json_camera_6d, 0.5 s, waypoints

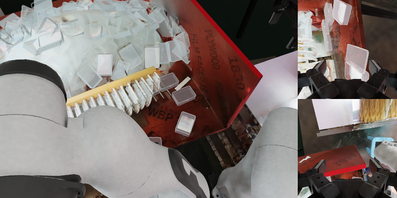R 347 -173 652, 0 53 85, 22 83 -51, 85. L 26 193 862, -5 -47 88, 5 88 47, 85. Camera 900, 0 -52 -86
{"right": {"position": [0.347, -0.173, 0.652], "rotation": [0.975, -0.188, 0.121, 0.223, 0.829, -0.512], "gripper": 0.085}, "left": {"position": [0.026, 0.193, 0.862], "rotation": [0.998, -0.066, 0.024, 0.047, 0.880, 0.472], "gripper": 0.085}}

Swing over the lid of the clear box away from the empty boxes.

{"right": {"position": [0.348, -0.173, 0.652], "rotation": [0.975, -0.189, 0.120, 0.224, 0.829, -0.512], "gripper": 0.085}, "left": {"position": [0.029, 0.200, 0.875], "rotation": [0.992, -0.105, 0.065, 0.062, 0.880, 0.472], "gripper": 0.085}}
